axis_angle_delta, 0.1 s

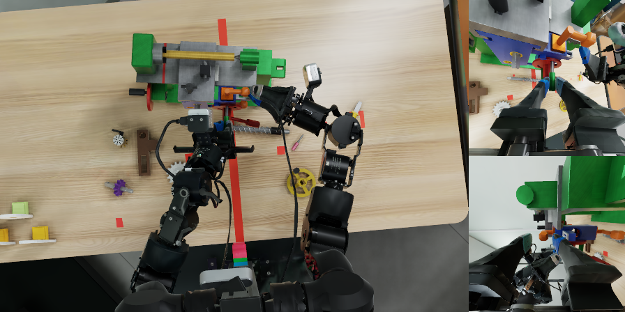R 400 -56 252, 48 88 0, -1 0 -100, 35. L 345 4 209, 64 -35 -68, -11 -92 37, 11. Camera 175 0 1470, 8 -1 -100, -9 -100 0

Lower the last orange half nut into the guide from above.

right position: -0.8 -0.8 0.1; rotation: 0.22 -0.04 0.98 0.9; gripper: 3.6
left position: 0.0 0.0 0.0; gripper: 0.0
